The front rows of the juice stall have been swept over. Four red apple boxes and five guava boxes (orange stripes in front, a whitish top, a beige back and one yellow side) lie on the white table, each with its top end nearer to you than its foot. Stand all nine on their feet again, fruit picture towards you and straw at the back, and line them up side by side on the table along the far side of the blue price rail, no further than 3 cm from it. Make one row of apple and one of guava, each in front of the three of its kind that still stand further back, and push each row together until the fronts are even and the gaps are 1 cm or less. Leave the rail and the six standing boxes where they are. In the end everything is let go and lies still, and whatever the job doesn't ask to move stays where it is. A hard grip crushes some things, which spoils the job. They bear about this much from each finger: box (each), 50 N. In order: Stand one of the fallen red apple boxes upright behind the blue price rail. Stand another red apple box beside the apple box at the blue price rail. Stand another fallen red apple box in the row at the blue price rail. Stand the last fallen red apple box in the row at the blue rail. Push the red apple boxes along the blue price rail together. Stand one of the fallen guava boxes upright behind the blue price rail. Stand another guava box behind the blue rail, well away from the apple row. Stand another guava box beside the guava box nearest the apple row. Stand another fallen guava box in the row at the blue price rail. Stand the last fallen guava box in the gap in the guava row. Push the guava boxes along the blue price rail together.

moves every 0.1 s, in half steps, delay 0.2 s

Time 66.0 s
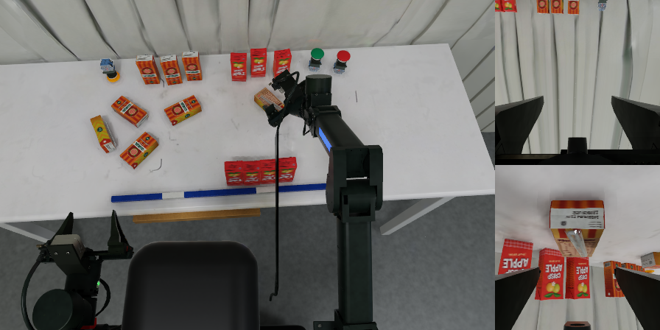C566 R523716392451562562423503436080 L423669293496502600400504496084

hold
R500514500
R500528500
R500538500
R500538500
R501534502
R501528502
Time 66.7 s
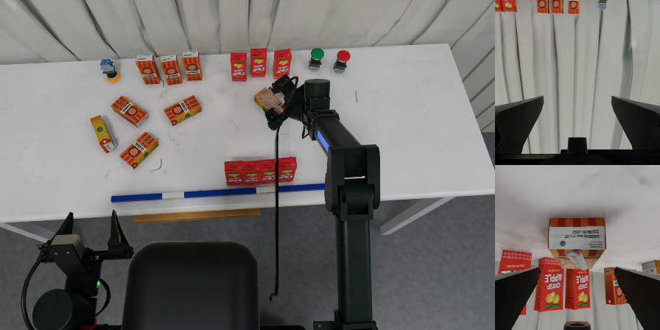C566 R523721392451562562423503436080 L423669293496502600400504496084

R499520503
R499512503
R499506503
R499504503
R499502503502500499460
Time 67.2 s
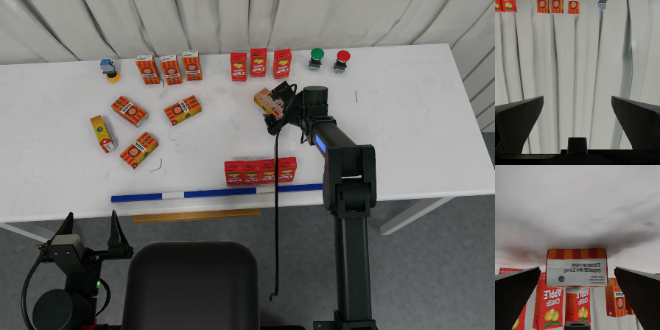C566 R523728392451562561423503436080 L423669293496502600400504496084

R499498503502500499460
R499496503500500500460
R498498501500500500478
R498498501500500500484
R498498501500500500485
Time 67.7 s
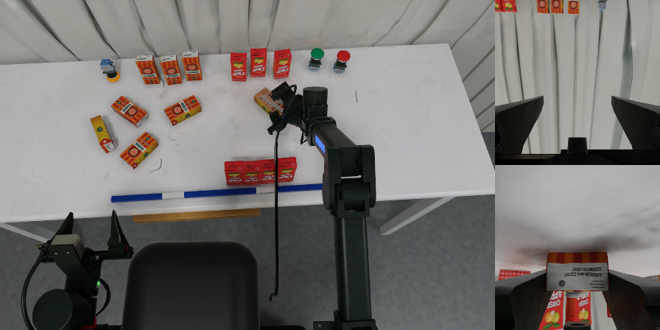C566 R523728392451562562423503436042 L423669293496502600400504496084

R498498501500500500485
R498498501500500500485
R498484501
R498472501
R482452487490506503490
R465432476481512508490
R448424471477516512490
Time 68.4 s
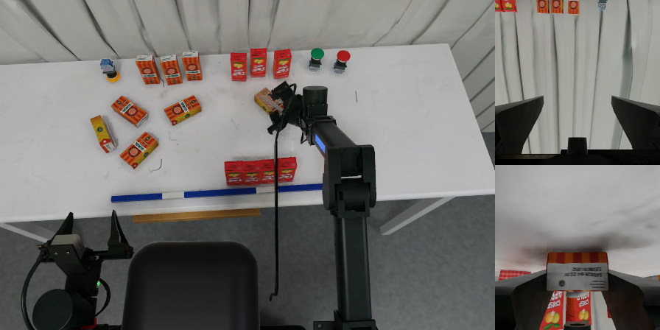C566 R523727391453564561422502437042 L423669293496502600400504496084

R445432468474518514490
R454448465468522512490
R459454465466524513490
R458454468468524512490
R455452470469522514490
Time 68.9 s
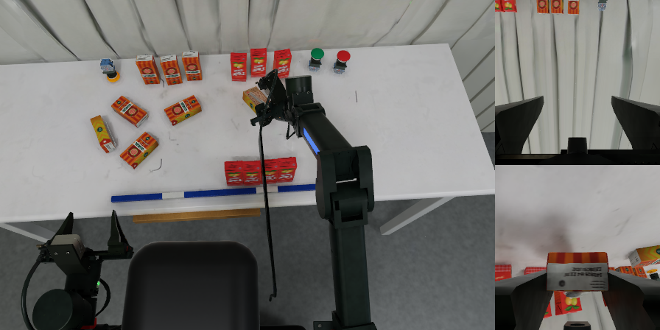C566 R512716384456573552415484450042 L423669293496502600400504496084

R454456468469522514490
R455462467469524514490
R455464467470524511490
R454464465471522513490
R455468467471522513490
